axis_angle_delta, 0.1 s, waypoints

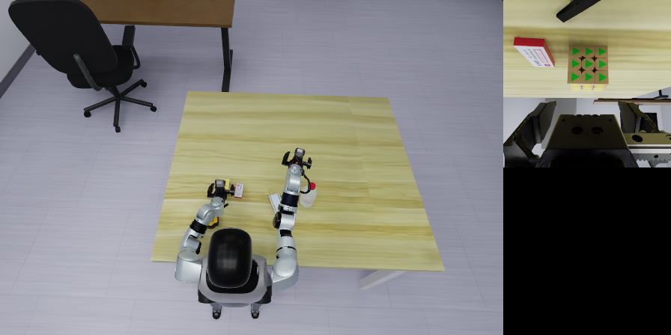R 499 -210 208, 87 -24 -44, 27 96 0, 80. L 404 109 78, 87 1 -50, -2 100 -1, 79. Camera -177 -43 1160, 53 2 -84, 7 -100 2

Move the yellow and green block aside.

right position: 0.0 -0.1 -0.1; rotation: -0.28 0.84 -0.46 0.2
left position: 0.4 0.1 -1.4; rotation: 0.92 0.37 -0.14 1.0; gripper: 8.0
